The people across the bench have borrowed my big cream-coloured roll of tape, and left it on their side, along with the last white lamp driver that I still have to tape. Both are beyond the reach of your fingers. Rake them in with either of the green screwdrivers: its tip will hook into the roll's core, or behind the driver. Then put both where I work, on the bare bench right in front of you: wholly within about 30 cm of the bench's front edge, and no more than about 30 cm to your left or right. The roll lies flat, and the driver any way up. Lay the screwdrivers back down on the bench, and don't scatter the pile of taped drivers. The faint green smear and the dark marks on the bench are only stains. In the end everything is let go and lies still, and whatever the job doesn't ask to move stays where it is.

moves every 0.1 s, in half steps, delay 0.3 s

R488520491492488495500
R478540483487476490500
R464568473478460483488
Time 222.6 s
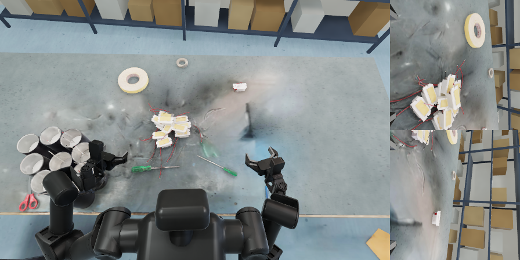C564 R579728340474525593596498528107e573756223 L419733340525558578596498471107e384735238

R454590463470450478488e606428451
R452598459466446476483e615418469
R449600456466444476489
R452596459468446478486
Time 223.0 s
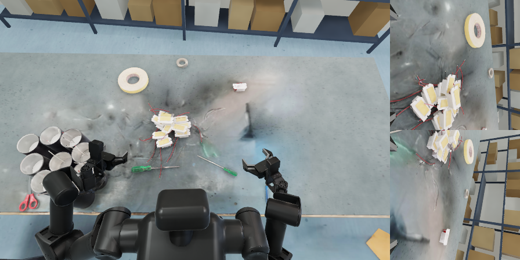C564 R573737336457538582587494548101e583750219 L419733340525558578596498471107e384735238

R453594458468448478490
R464572468477460481491
R473552475484472489495
R485526488491486494500
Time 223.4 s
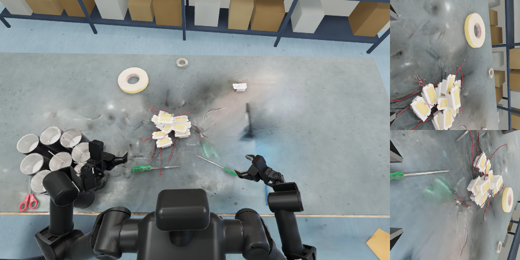C564 R563756328439562550560496580083e604735218 L419733340525558578596498471107e384735238

R496508498496494498500
R498500501
hold
hold
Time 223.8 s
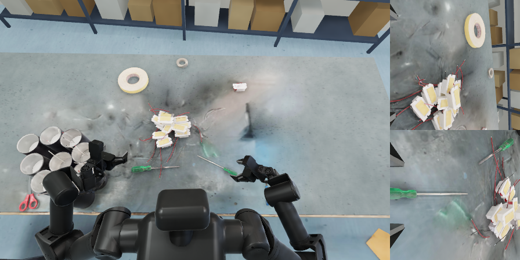C564 R558765324437571532546500589076e612729225 L419733340525558578596498471107e384735238

hold
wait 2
R500534496500500500476
R499568491500500500476
R498574489498502501477
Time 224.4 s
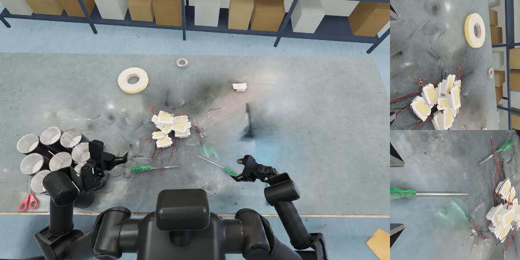C564 R558765324437571532545500589076e613729225 L419733340525558578596498471107e384735238

R499560494498502501489
R499532498498500501460
R499512498498500501460
R500500500501500502466
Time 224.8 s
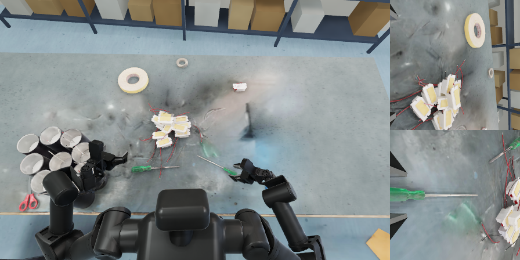C564 R558776323438571532545499589049e611729223 L419733340525558578596498471107e384735238

R500500500500500500482
R500500500500500500481
R500500500500500500481
R500462500
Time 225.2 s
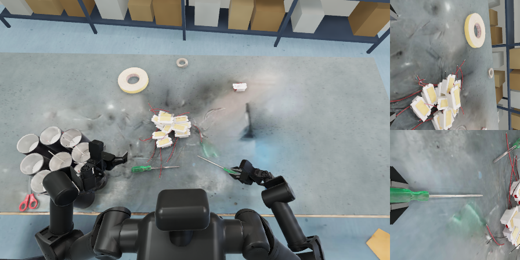C564 R558779323437571532545500589020e611730223 L419733340525558578596498471107e384735238

R500424500
R502410503
R503416505
R503450505
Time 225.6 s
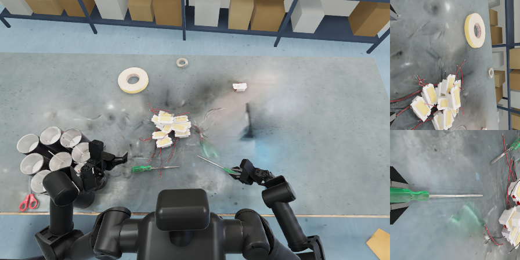C564 R557772322437571531545502589020e612729224 L419733340525558578596498471107e384735238

R501482506
hold
hold
hold
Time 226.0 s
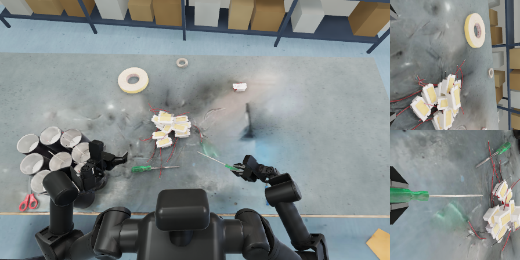C564 R558761323437571532545501589020e613728225 L419733340525558578596498471107e384735238

R517482520507502493490
R531468539514504484490
R551448565522506475490
R562436577526508470490
R564430585530508465490
R563432583529506463490
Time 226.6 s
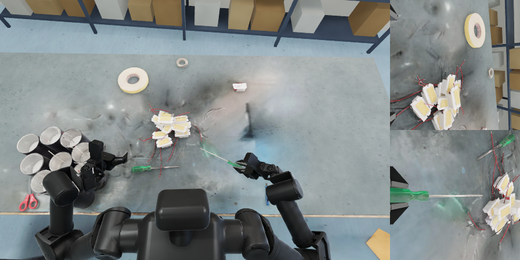C564 R562757328443573537547492588020e615727228 L419733340525558578596498471107e384735238

R562436589526504463490
R560438594525502461490
R555442600523498458490
R549444606522496456490
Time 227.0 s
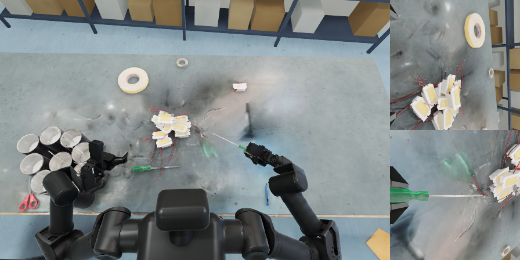C564 R575744345464576554545463581020e622718239 L419733340525558578596498471107e384735238

R539450605517492455490
R526468566510494470490
R545462573510498463490
R529464604510490452490
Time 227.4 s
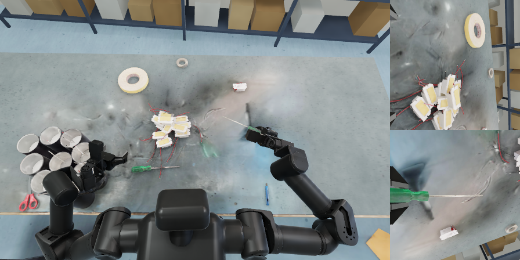C564 R584733366485573566528439574020e627697254 L419733340525558578596498471107e384735238

R525450628511484434490
R502470626506482438490
R493476626505482439490
R480480627505480436490
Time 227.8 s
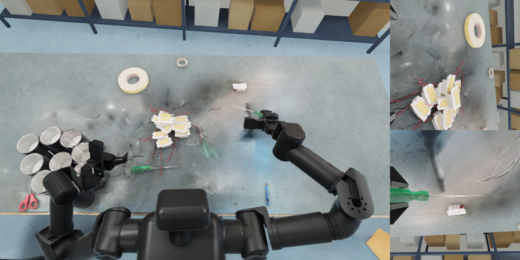C564 R592724385504569572503427569020e620661271 L419733340525558578596498471107e384735238

R476488625504480434490
R468500623502480435490
R468508623502482435490
R470522615502484438490
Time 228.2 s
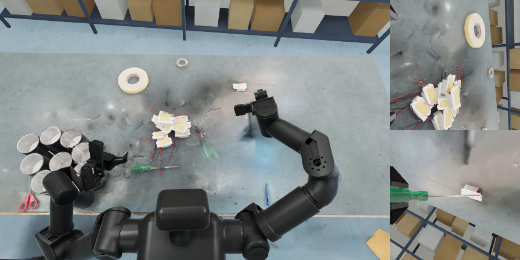C564 R590717412524558578460433563020e599650295 L419733340525558578596498471107e384735238

R471530609503484440490
R480530583502488454490
R488528557500492469490
R499514529499496484490
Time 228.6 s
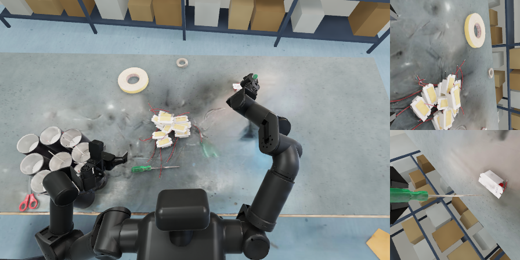C564 R583717437537541583426458553020e576657313 L419733340525558578596498471107e384735238

R500506507e503518505
Re510506501
R504502500
hold
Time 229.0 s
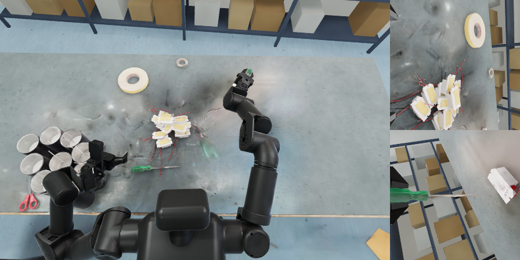C564 R580721447539534586416474548020e566669320 L419733340525558578596498471107e384735238

hold
hold
hold
hold
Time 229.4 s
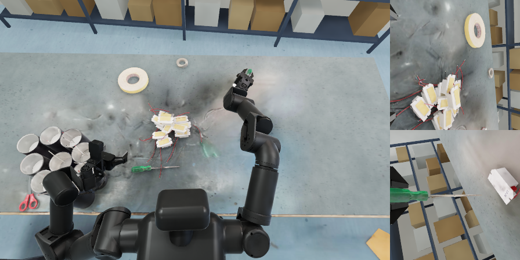C564 R580722447539534586416474548020e567670320 L419733340525558578596498471107e384735238

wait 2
R506522510500490500490
R513546520500480500490
R518566510498488501490
R511570503500496500490
R502548485
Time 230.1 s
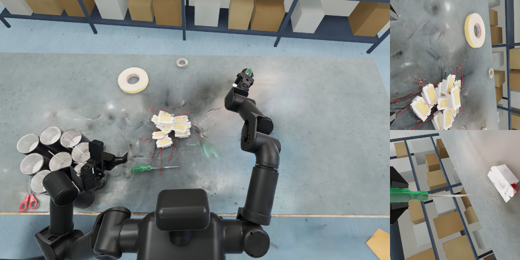C564 R581725449532533589413473542020e568673321 L419733340525558578596498471107e384735238

R497526469497498499490e531484490
R500502458496500500490e542462484
R503492451495504503490
R496492448493504504490
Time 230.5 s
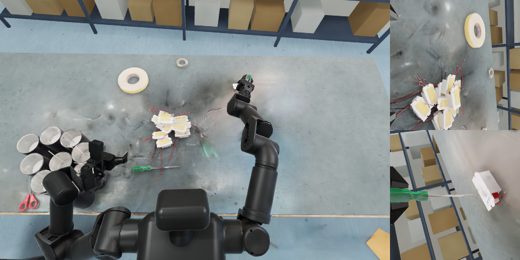C564 R583735447531534589412474540020e570678321 L419733340525558578596498471107e384735238

R499490444493504504490
R502490442492506502490
R502492442492508502490
R503492444492506502490
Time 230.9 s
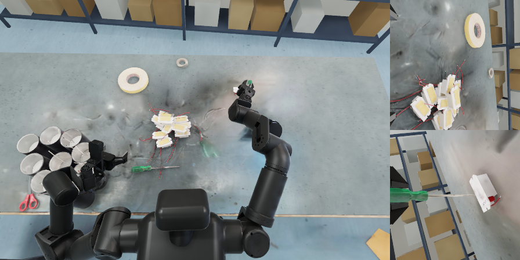C564 R583734436532538587414474544020e578668317 L419733340525558578596498471107e384735238

R505492443490506504490
R505490443490508504490
R503492444492508502490
R503468458494506501490
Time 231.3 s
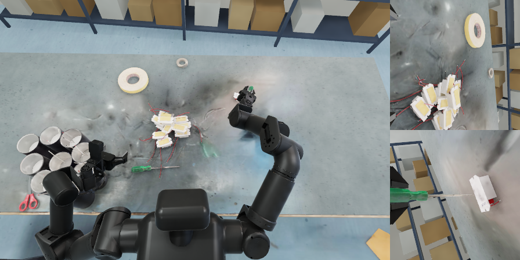C564 R583733426535543583416475549020e582660313 L419733340525558578596498471107e384735238

R503444475497504502490
R501430494e516464469
R504436502e513474476
R500462504
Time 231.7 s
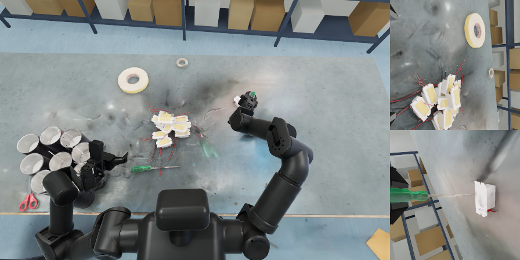C564 R583729416538549579419476554020e585653308 L419733340525558578596498471107e384735238

R499482503
hold
hold
hold
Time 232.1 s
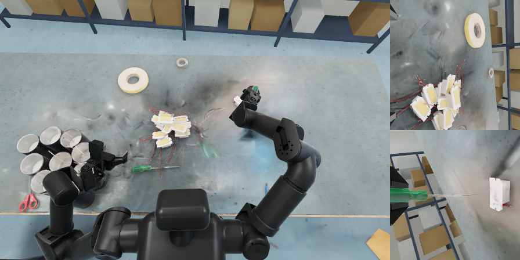C564 R584719416538548579420475554020e587648303 L419733340525558578596498471107e384735238

hold
R512506497498502515490
R523512495498506532490
R538514493500512549490
R543520490501512563490
R551522492501514567490
R551522492500516568490
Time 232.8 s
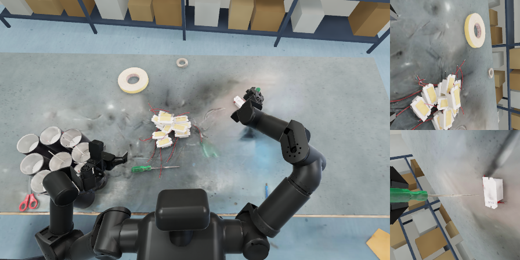C564 R587721415532556577426464557020e593650301 L419733340525558578596498471107e384735238

R549520491501514570490
R551520492502514569490
R552524494501520567490
R547528497500522566490
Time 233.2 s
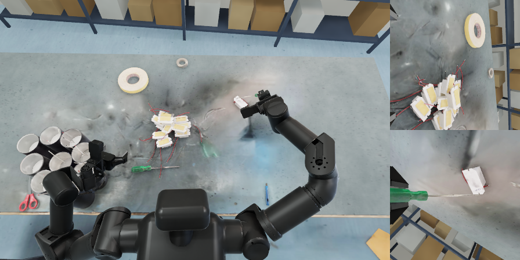C564 R596727412509567574458435564020e608660293 L419733340525558578596498471107e384735238

R539540502501528563490
R536550506501534558490
R519558512499540552490
R513562518498546550490
